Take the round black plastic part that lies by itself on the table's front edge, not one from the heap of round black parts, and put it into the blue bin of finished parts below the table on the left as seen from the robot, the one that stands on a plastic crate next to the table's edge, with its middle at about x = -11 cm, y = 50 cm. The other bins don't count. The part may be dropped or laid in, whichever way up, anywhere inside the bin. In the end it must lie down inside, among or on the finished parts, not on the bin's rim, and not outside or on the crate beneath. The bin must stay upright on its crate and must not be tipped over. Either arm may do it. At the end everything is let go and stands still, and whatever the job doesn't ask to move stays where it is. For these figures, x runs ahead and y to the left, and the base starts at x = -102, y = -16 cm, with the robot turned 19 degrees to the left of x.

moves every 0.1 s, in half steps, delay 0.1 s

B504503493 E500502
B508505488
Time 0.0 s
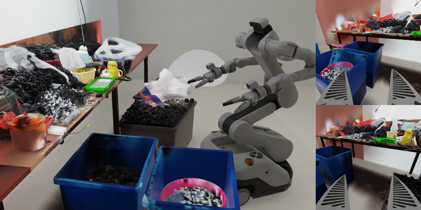C520 R560662798411534469467500594119e719615833 L601664677411535470468501595119e756612728 E500533

B512507484
B516510481
B518511481
B519511481
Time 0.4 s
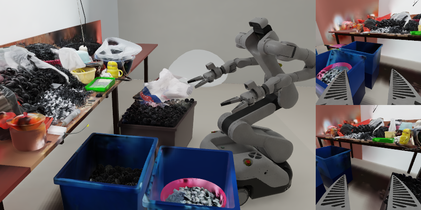C520 R559662799410534471469500595119e719615830 L597664677410535472471501596119e754612724 E500533

B519512481
B519511480
B519512480
B519512480
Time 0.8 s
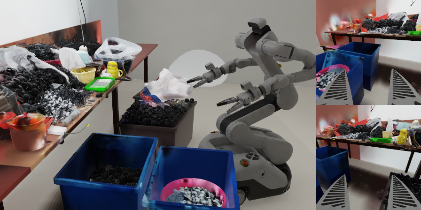C520 R557662799409534475473500596119e718615824 L590664676409535476475501597119e749612717 E500533

B519512481
B519512481
B519511481
B519511481
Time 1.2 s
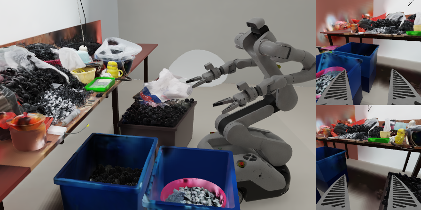C520 R555662800408534478477500597119e717615819 L583664675409535479478501598119e744612710 E500533

B519511481
B519512481
B519512481
B519512480
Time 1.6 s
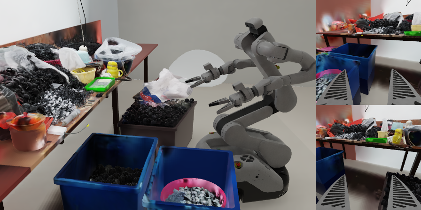C520 R553662800408534482480500598119e716615813 L577664675408535483482501598119e738612704 E500533

B519512480
B519512480
B519512481
B519512481
